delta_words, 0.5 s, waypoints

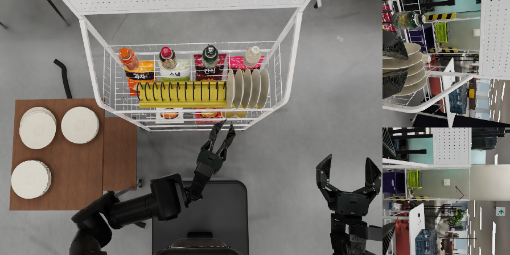R 400 733 10, 9 1 100, 100 0 -9, 94. L 88 874 97, 43 18 88, 90 -6 -43, 14. Camera 1097, -4 99 10, 100 4 0

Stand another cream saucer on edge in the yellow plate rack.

R right 0 L left 166 down 108 away 17 tipaway 3 ccw 7 tipleft 32 open 1
